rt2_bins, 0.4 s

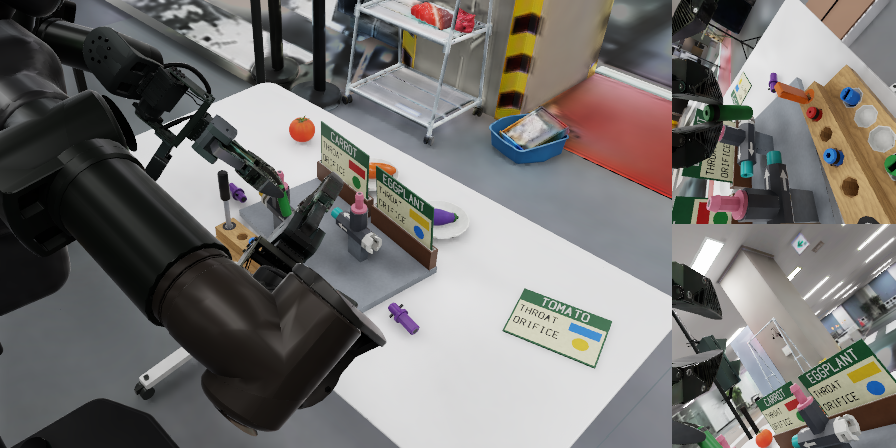R 397 -178 266, 90 44 7, -21 56 -81, 34. L 395 -58 188, 42 -66 -62, 64 70 -31, 17. Camera -183 -805 890, 53 56 -64, 73 -69 1

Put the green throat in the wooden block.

0 128 128 128 128 128 128 163 112 135 94 179 124 117 255
